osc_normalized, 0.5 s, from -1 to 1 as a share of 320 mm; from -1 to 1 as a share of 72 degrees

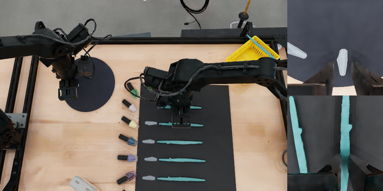R 109 -80 25, 0 -4 -100, 100 -2 0, 6. L 195 281 26, -2 1 -100, -99 -11 2, 18. Camera -192 23 887, 37 2 -93, 1 -100 -2

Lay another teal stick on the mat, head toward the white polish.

[0.001, -0.003, -0.030, 0.001, -0.001, -0.002, 0.52, -0.001, -0.001, -0.030, 0.000, 0.000, 0.000, 0.97]
